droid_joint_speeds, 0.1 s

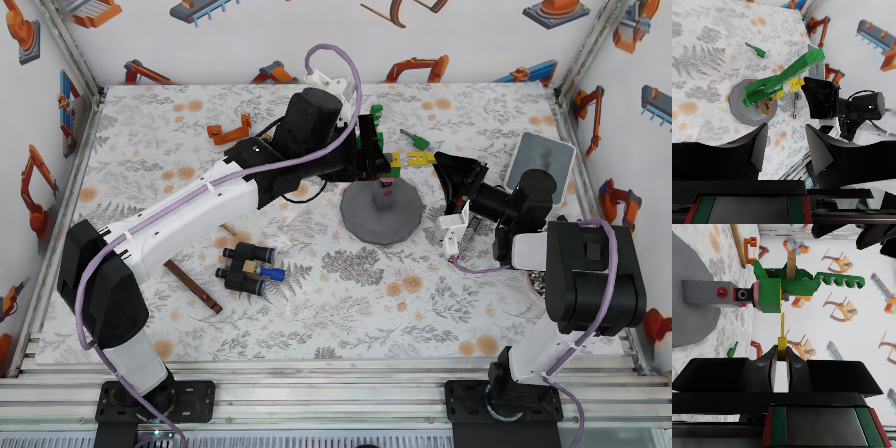R joints -4 96 31 65 -64 -89, 395 -200 185, 51 86 -1, 0 2 100, 14. L joints -45 98 89 -22 0 -35, 341 -66 251, 59 -62 -52, -35 -78 52, 59. Camera -177 -3 948, 50 -1 -87, 0 -100 1

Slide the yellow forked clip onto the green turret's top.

[0.01, -0.01, 0.01, -0.05, 0.00, -0.04, 1.00, 0.00, 0.00, 0.00, 0.00, 0.00, 0.00, 0.35]
